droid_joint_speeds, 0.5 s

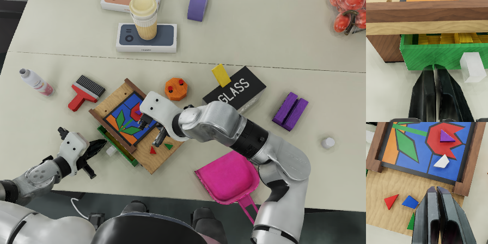R joints -80 -29 55 1 81 70 -5, 280 69 102, 17 56 -81, 95 -32 -2, 0. L joints -49 91 -119 -4 -68 -54 0, 236 215 33, 72 -50 -48, -57 -82 -2, 0. Camera 70 -22 728, 34 6 -94, 16 -99 0

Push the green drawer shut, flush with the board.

[0.00, 0.00, 0.01, 0.00, 0.01, -0.01, 0.00, 1.00, -0.08, -0.03, 0.03, -0.04, -0.02, 0.12, 0.03, 1.00]
